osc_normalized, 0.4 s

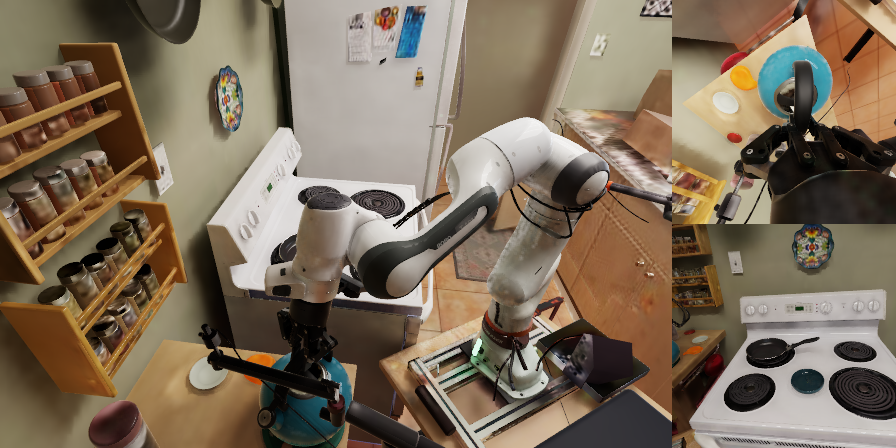R -9 610 205, -10 23 -97, -89 -45 -2, 28. Camera -442 732 847, 74 -34 -58, -41 -91 0

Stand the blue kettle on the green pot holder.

[-0.021, 0.015, -0.064, 0.012, 0.003, 0.008, 1.00]
